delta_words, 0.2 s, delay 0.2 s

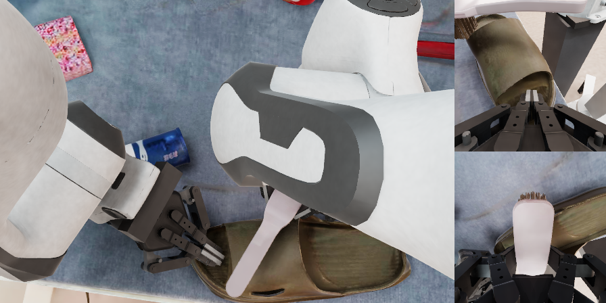R 72 745 216, -16 95 -26, 87 1 -50, 33. L -24 821 167, 69 63 -35, -45 0 -89, 1. Camera 857, 0 94 35, 100 0 0

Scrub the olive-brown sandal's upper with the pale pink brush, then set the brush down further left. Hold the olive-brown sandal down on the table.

R right 18 down 5 away 57 cw 8 close 33 L left 1 down 5 tipleft 1 close 1
